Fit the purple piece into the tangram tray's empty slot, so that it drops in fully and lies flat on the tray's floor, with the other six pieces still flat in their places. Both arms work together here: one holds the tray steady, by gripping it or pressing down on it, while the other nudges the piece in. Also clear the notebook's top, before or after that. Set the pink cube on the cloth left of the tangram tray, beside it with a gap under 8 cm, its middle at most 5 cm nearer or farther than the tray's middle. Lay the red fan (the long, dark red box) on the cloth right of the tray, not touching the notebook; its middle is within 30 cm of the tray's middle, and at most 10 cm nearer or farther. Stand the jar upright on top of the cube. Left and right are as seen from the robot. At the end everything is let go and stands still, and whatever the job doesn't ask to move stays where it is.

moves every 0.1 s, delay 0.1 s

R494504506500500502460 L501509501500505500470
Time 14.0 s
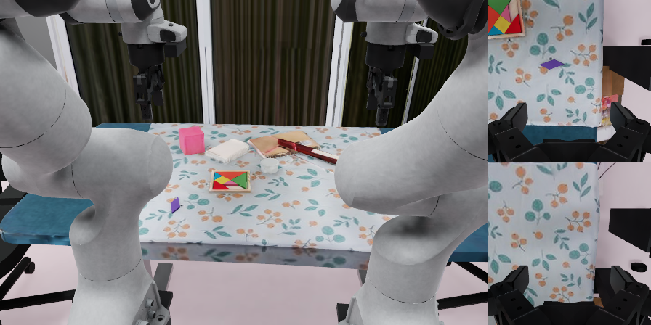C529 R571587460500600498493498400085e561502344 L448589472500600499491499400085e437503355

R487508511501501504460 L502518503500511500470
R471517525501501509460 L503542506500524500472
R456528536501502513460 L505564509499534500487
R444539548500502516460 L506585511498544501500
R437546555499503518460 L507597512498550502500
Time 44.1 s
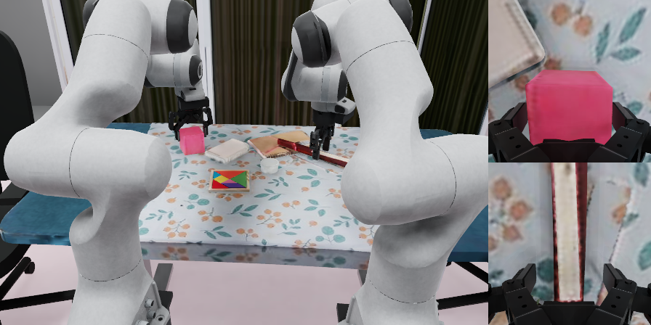C529 R562657551500600500444500417070e549538448 L455651569499600500406499465085e450537461

hold
hold
hold
R500500500500500500460 L501500500500500499460
R500500500500500500460 L501500499500500499460
R500500500500500500460 L501500499500500499460
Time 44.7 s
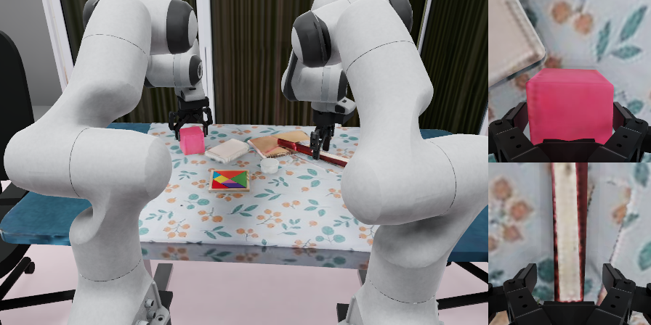C529 R562657551500600500444500417061e549538448 L455651569499600500406499465075e449537462

R500500500500500500460 L501500499500500500460
R500500500500500500461 L501500499500499500460
R500501500500500500470 L501500499500499500460
R500501500500500500470 L501500499500499500460
R500500500500500500470
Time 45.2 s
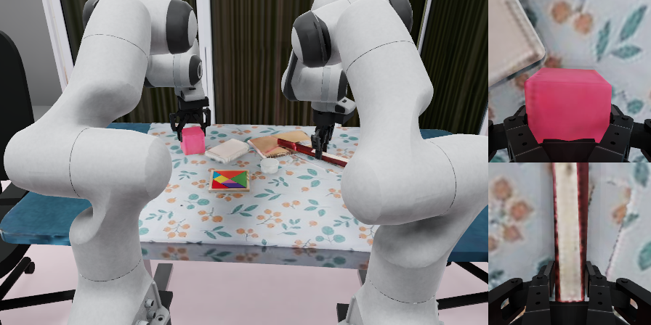C529 R562657551500600500444500417029e549537448 L455651570499600500406499465065e449536461

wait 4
R500491500 L501491499
R500481499 L501482498
R497464489500488500490 L502469481499503500490
R493449477500477500490 L502458464499506500490
R487453459500462500490 L501463434499512500490
R484463442500452499490 L500473408498517500490
R480478429499446499490 L499484391499520501490
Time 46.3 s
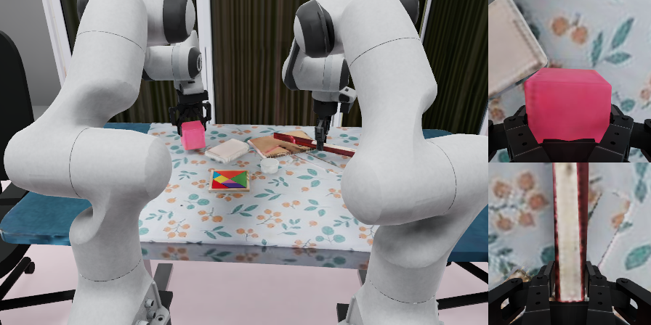C529 R561646548500600500472500404029e550530443 L456643562501600501404501472065e449527454

R478489425500443499490 L498492382499521501490
R480502430501447499490 L497497384500521502490
R483510437502452499490 L496499389501520502490
R489517454502467499490 L495508415501516502490
R494520468502479499490 L494516439501512502490
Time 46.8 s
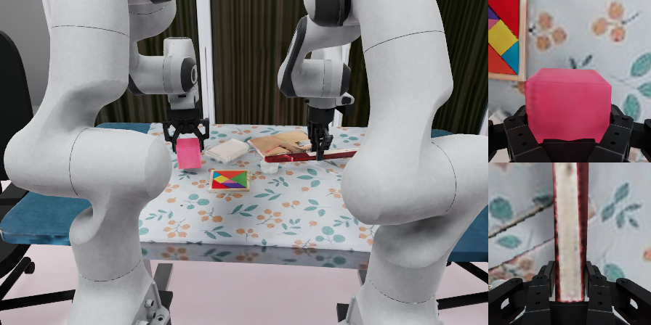C529 R554648529499600498531499405029e552518434 L457645529501600499400501491065e447511439

R497519481502488499490 L494519465501508502490
R499518490502493499490 L495519482501506502490
R499518495503496499490 L496512491501505502490
R499520497503497498490 L496507496501504502490
R497516498502497498490 L496504497501504501490
